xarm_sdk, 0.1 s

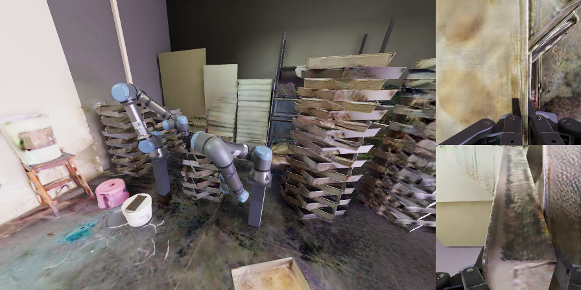R 91 -129 532, 88 48 0, 0 0 -100, 63. L 54 156 533, 24 2 -97, -97 -7 -24, 6. Camera -984 -559 1108, 85 36 -39, 39 -92 0
right.set_servo_cartesian([91.4, -129.3, 531.6, -90.0, -0.1, -61.1])
right.set_gripper_position(612)
left.set_servo_cartesian([54.4, 155.8, 533.3, -166.1, 0.2, -86.0])
left.set_gripper_position(61)

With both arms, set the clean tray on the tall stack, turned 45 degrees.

right.set_servo_cartesian([91.2, -129.0, 542.7, -89.7, -0.1, -62.4])
right.set_gripper_position(218)
left.set_servo_cartesian([60.2, 157.3, 544.4, -166.1, 0.2, -87.4])
left.set_gripper_position(2)
